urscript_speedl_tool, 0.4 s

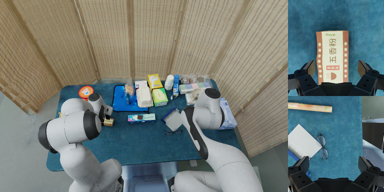R 319 930 400, 0 100 -2, -4 -2 -100, 85. L -269 1179 530, 2 100 -1, -19 0 -98, 74. Camera 1225, 2 84 54, 100 -3 0

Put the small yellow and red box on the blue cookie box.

speedl(in_tool([0.000, 0.000, 0.000, 0.00, 0.00, 0.00]), a=5) # right
rq_move(0) # right
speedl(in_tool([0.000, 0.000, 0.027, 0.00, 0.00, 0.00]), a=5) # left
rq_move(32) # left
